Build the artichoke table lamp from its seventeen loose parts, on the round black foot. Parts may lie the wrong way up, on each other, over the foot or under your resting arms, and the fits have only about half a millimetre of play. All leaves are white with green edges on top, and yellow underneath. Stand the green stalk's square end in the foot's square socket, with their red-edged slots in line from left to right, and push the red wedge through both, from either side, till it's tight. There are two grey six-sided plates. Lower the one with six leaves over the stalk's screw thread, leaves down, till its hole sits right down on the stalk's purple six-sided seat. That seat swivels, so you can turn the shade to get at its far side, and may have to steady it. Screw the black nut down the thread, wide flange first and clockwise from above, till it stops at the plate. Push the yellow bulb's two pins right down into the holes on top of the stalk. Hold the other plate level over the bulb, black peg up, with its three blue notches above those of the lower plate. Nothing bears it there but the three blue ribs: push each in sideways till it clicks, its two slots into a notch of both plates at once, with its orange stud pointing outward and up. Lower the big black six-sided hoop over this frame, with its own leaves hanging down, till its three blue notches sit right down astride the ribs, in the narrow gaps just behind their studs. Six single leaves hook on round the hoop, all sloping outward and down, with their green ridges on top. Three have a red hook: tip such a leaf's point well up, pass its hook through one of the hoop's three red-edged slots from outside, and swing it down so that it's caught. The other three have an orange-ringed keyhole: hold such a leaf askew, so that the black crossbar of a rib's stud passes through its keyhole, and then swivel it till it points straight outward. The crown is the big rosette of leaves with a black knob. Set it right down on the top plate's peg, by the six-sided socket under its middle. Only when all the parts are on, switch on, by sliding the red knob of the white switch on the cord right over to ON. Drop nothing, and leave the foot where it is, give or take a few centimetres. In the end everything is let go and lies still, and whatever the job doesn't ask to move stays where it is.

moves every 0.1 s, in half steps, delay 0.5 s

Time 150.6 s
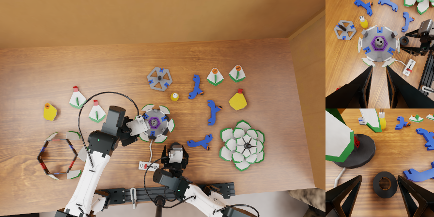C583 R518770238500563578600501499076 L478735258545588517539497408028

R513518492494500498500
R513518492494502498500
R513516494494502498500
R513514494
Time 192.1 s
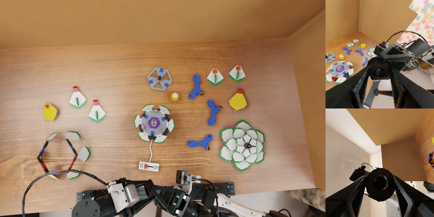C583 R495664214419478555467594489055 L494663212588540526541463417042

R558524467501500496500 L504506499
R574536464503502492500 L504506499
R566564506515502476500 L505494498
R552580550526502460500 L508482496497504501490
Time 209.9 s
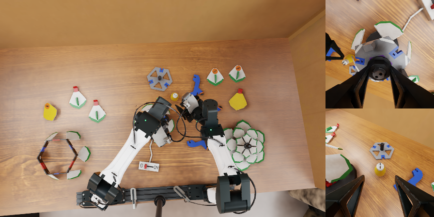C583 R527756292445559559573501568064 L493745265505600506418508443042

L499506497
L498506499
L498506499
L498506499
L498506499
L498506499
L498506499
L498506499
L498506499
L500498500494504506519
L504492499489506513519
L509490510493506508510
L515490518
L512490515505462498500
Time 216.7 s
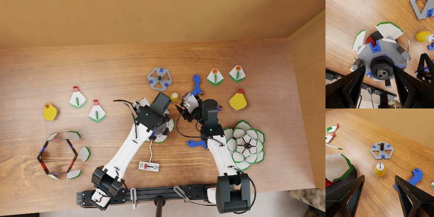C583 R527756292445559559573501568064 L492744265499600499581502558060

L513496500501504498500
L511498498
L511498500
L510498501
L508498503
L506496502
L506498502
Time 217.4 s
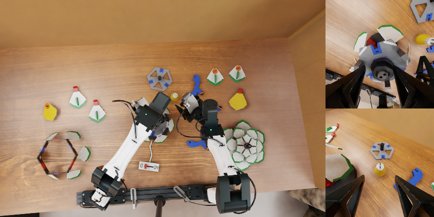C583 R527756292445559559573501568064 L492744265499600499581501559060

L508498503
L508496503
L507496505
L507496505
L507496505
L507494505
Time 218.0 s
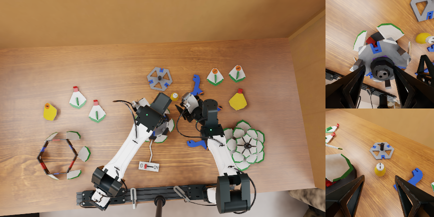C583 R527756292445559559573501568064 L492744264498600499581502558060

L507496505
L507496505
L507496505
L507496505
L507496505
L507496505
L507496505
L505496504
L505496504
L504496506
L502496505
L502496505
L502496505
L502496505
L502496505501502498495
L502496505501500498495
L502498505501500498495
L501500503500500500495
L501500503500500500495
L501500503500500500495
L501500503500500500495
L501500504500500500495
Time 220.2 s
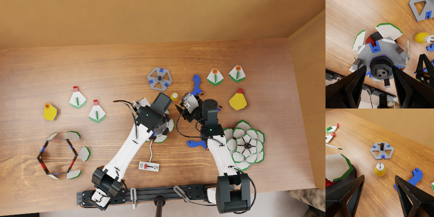C583 R527756292445559559573501568064 L493744264499600499582501558055

L499500502500500500495
L499500502500500500495
L497500501500500500495
L497500501500500500495
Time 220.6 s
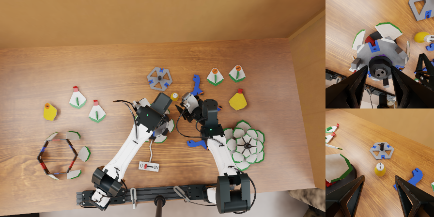C583 R527756292445559559573501568064 L493744264500600499582501558048

L497500501500530500495
L498502499501560503508
L498502499501584503500
L498504499501594503500
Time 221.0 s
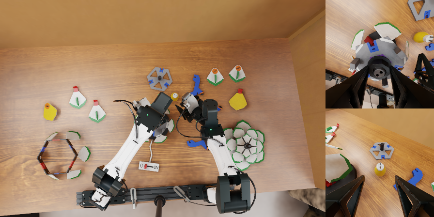C583 R527756292445559559573501568064 L494744265500600499582500558044

L498504499501600503500
L498506499501604503500
L497506497501606504500
L497506497501608504500
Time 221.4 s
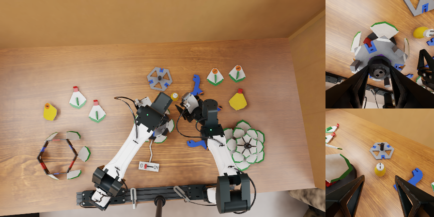C583 R527756292445559559573501568064 L494744265500600499590500544044

L497506497501608504500
L497506497501608504500
L495506496501606504500
L495506496502606505500
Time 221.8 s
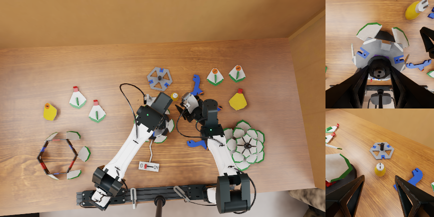C583 R527756292445559559573501568064 L494744264500600500600500492044

L493506495502608505500
L493508495501608504500
L489506494500578506500
L489506494501548504500
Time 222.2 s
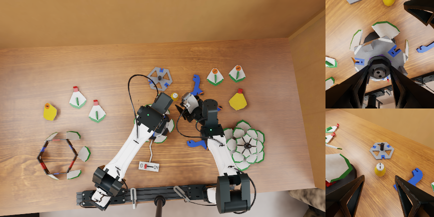C583 R527756292445559559573501568064 L494744264500600500583500444044

L489506494499524504500
L489504494499512504500
L489504494499506504500
L489504494
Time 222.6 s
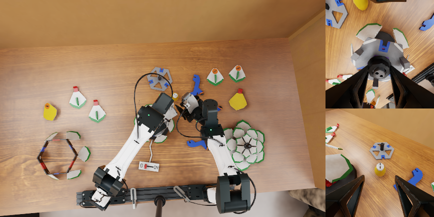C583 R527756292445559559573501568064 L494744264501600501546500411044

L491504495
L489504494
L489504494
L489504494
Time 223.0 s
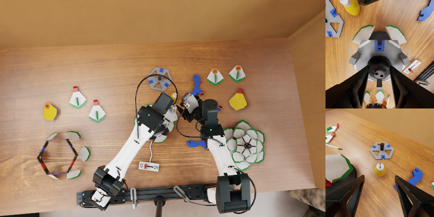C583 R527756292445559559573501568064 L494745265501600501538500407044

L489504494
L489504494
L491504495
L492504493
L494504494
L493504495
L493504495
L494504494
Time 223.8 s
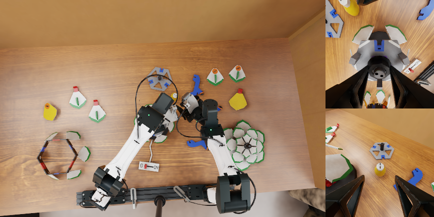C583 R527756292445559559573501568064 L493745264500600501537501407044

L494504494
L493504495
L493504495
L494504494
L494504494
L494504494
L494504494
L494504494499512504500
L495504496499522504500
L495504496499532502500
L494504498499536502500
L493504495499540504500
L496506494499540504500
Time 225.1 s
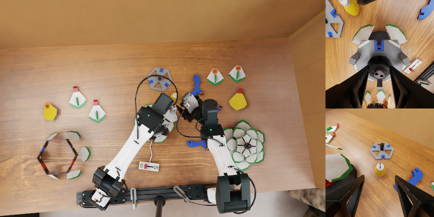C583 R527756292445559559573501568064 L493745264500600501536501407044

L495504496499542504500
L495504496499542504500
L495504496499542502500
L497504497499542502500
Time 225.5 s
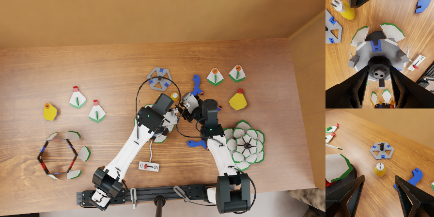C583 R527756292445559559573501568064 L493745264500600501522501403044

L496504494499542504500
L495504496499542504500
L495504496499542502500
L495504496497542501500
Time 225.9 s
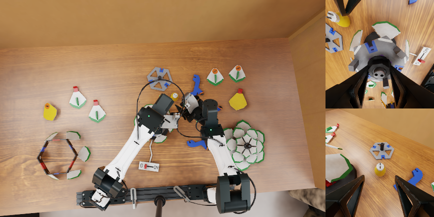C583 R527756292445559559573501568064 L493745264500600502503502400044

L496504494497542501500
L497504497497540501500
L494504498499540502500
L494504498499542502500
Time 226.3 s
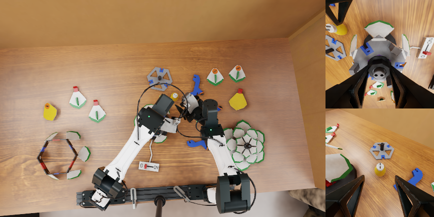C583 R527756292445559559573501568064 L493745264500600502482502402044

L495504496499542504500
L495504496497542503500
L494504498497542501500
L500500500500500500500
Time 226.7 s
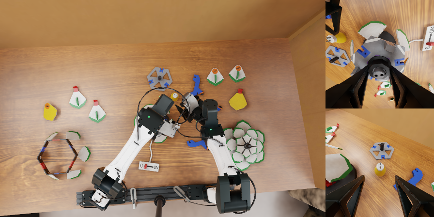C583 R527756292445559559573501568064 L493745264500600502461502408044

L500500500500500500500
hold
hold
hold
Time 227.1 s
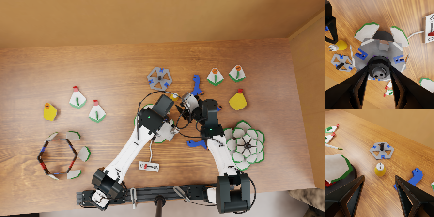C583 R527756292445559559573501568064 L493745264500600502447502415044

R487514514500500500487
R476524526500500500487
R476526528500500500494
R479520529500502500494
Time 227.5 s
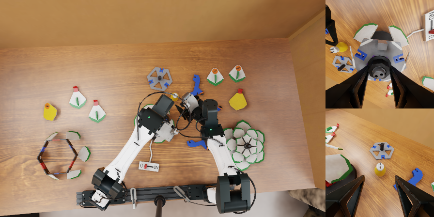C583 R527756292445559559573501568064 L493745264500600502445502416044

R483512530502504501494
R483510530
R485510524
R490508522
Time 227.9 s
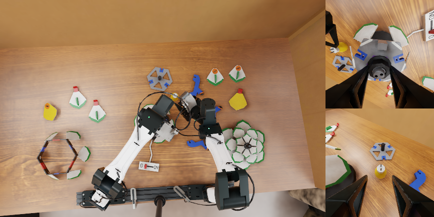C583 R525759293444559558572500569052 L493745264500600502445502416044

R490506522
R490506522
R489508519
R489506519
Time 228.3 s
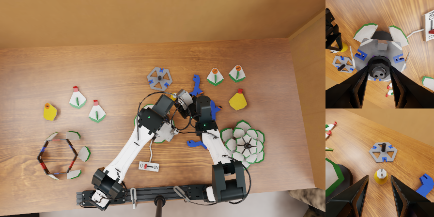C583 R521763297444559558572500569046 L493745264500600502445502416044

R494502517
R497500514
R499498510
R499498510
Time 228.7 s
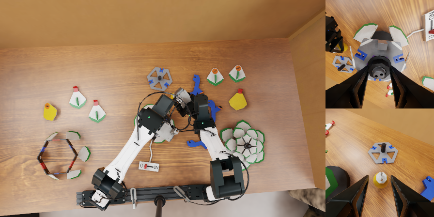C583 R520764299444559558572500569046 L493745264500600502445502416044

R499498510
R499498510
R499498510
R499498510
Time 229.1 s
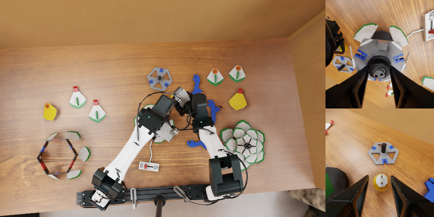C583 R519765300444559558573500569046 L493745264500600502445502416044

R499500508
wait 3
R499498502502500501460
R499498502502500501460
R500500500500500500478
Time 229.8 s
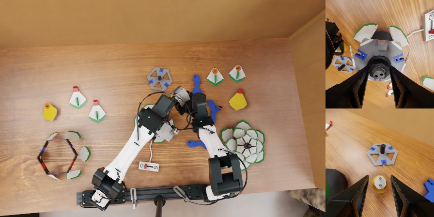C583 R519765301445559559573500568046 L493745264500600502445502416044

R501502498499500502480
R501500498499500502480
R499502497500500500480
hold
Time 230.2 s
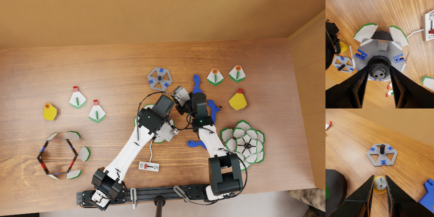C583 R519764301445558560573500568022 L493745264500600502445502416044

hold
hold
hold
R501490498 L500500500500500500514
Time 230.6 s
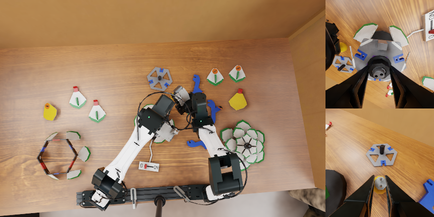C583 R519764301445558560574500568021 L493745264500600502445502416044

R500480500 L500500500500500500512
R502444494494502504490 L500500500500500500506
R504408489490506509490
R509380474476516528490 L500490500
R514356471467524541490 L500480500501500498500
R516358465458532553490 L503466503506500496500
R521370463452536558490 L506454508509500493500
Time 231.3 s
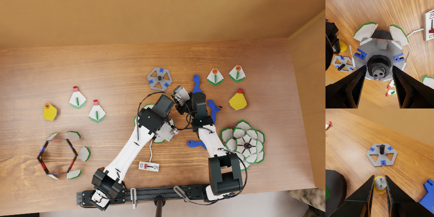C583 R519764301445559559574501568021 L493745265500600503445502416056

R524390455447538560490 L507448509509500493500
R523400453445536561490 L507444509511500491500
R520406450444536563490 L509450510511500491500
R519408452444536563490 L507454509511500491500
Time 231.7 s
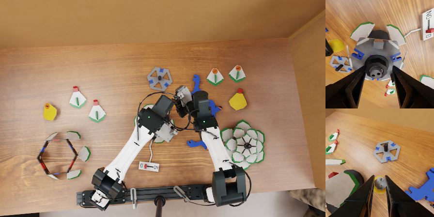C583 R520752293443566549578526557021 L492745263498600501445500416056

R517414451445534561490 L509452511511500491500
R515418452447534560490 L507454509511500491500
R513430458456528553490 L509456511511500491500
R510442459461524546490 L507458509511500491500
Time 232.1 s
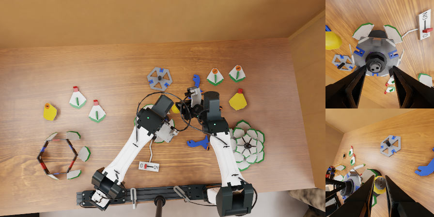C583 R524742285435565539576560525021 L492741263499600501445500416056

R509460463468518538490 L509460511511500491500
R508472465474514531490 L507464509510500491500
R507482467479510524490 L507466509509500493500
R507486468483508519490 L507468509509500493500
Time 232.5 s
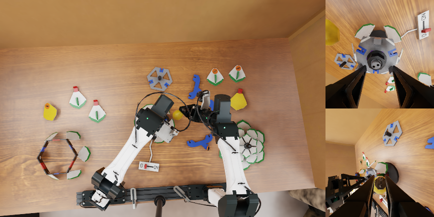C583 R526735278426558534559580490021 L492739263499600502445501416056

R507486473488506517490 L507468509509500493500
R507486475490506516490 L507470509509500493500
R507486475493504514490 L507472509509500493500
R506484477494504513490 L507472509509500493500
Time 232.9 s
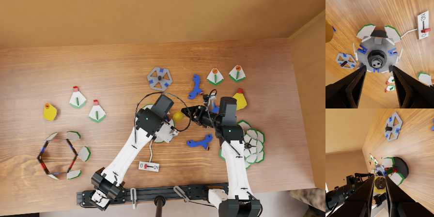C583 R527732276422553533546585474021 L492738263500600502445502416056

R507482481497504509490 L507472509509500493500
R507482481499502508490 L507472509509500493500
R506484483502500507490 L507472509509500493500
R508484484502500507490 L506474508509500493500
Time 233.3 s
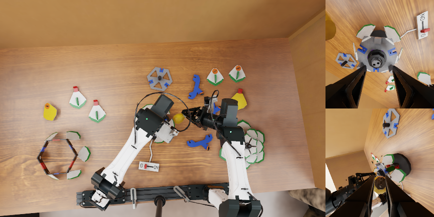C583 R527733274420551531540585465021 L492737263500600503445502416056

R506486483502500507490 L504478506506500494500
R506486483502500507490 L501484503
R506486483502500507490 L501490503
R506486483502500505490 L502492501
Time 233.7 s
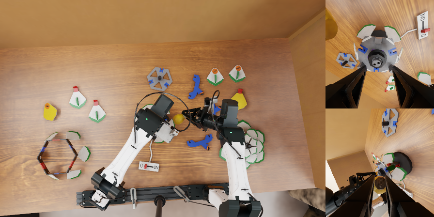C583 R527732273419550531538585463021 L492736264500600504445503416056

R506486483 L502492501
R507486486 L500492500
R507486486 L502492501
R507486486 L500492500
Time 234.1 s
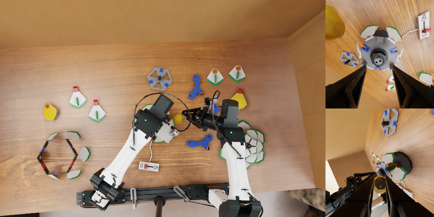C583 R527732273419550531538585463021 L492735264501600505445505416056

R507486486 L500492500
R507486486 L502492501
R503488486 L502492501
R500490489 L502492501
R500496494 L502492501
R501500496 L502492501
L502492501
L500494500
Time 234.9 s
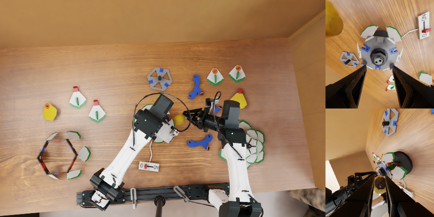C583 R528731272419549532537585463021 L492735264502600505445505416056

L502494501
L500494500
L500494500
L500494500
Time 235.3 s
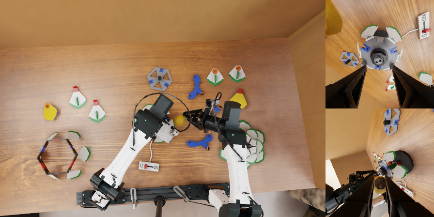C583 R528730272418548532536586463021 L492735264502600506445506416056

L500494500
L502496501
L506488502500490487500
L511480504500478477500
L517470506489460464500
L521466501477446458500
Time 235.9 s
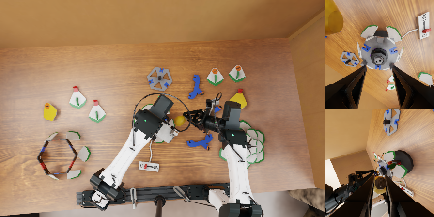C583 R528730271418548532536586463021 L492734264502600506445506416056

L531466502469440449500
L540468501467438444500
L541472497458438445500
L543466498453436446500
L543458498448434450506
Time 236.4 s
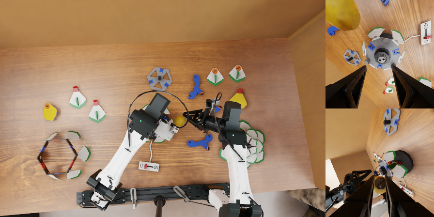C583 R528730271418548532536586464021 L493731266512599507457511411056

L544458501442434454506
L543462504437434455500
L544478509434434458500
L549498506435440467500
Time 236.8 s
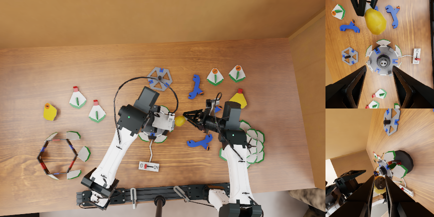C583 R528730271418548532536586464021 L497725267537593500494502400056

L554512504436448476500
L549536494448466486500
L548554491460482493500
L540562489471492498500
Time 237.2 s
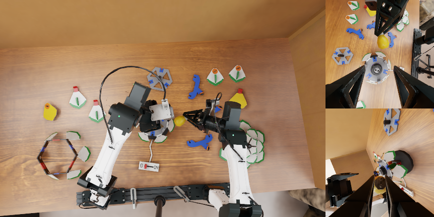C583 R528730271418548532536586464021 L502715267558582497525479406061

L534554487479498499500
L525546488484500499500
L520540490485500499500
L518532489488502498500
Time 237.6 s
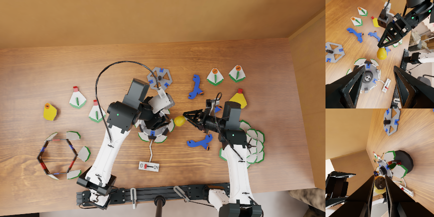C583 R528730271418548532536586464021 L507713269566575497541461418061

L518528489490502499500
L517530487490502499500
L517530487490504499500
L513526488490504499500
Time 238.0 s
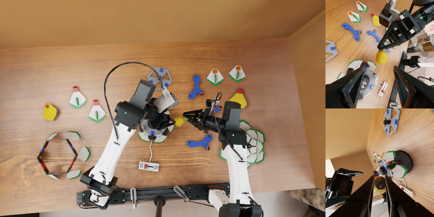C583 R528730271418548532536586464021 L511718269567574495543455422061

L510520489492504499500
L510520491492504499500
L510520491492502499500
L510520491492502499500
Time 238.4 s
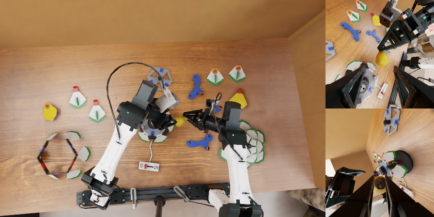C583 R528730271418548532536586464021 L513720269567574494544454422061

L510520491492504499500
L510520491492504499500
L510520491494504500500
L510520491494504500500
L510520491494504500500
L510520491494504500500
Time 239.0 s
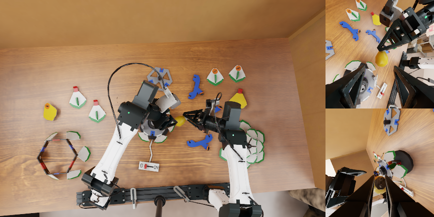C583 R528730271418548532536586464021 L513721268567574494544454423061

L508520490494504500500
L507520492494504500500
L506514496494502498500
L505512498
L503512497
L503512497
L503510497
L503510499
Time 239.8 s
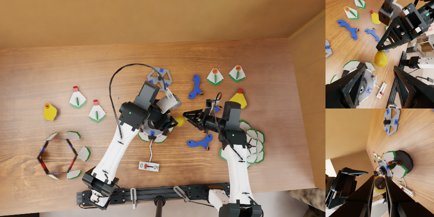C583 R528730271418548532536586464021 L513722267567574493544453423061

L503510499
L503510497
L503510499
L503510499
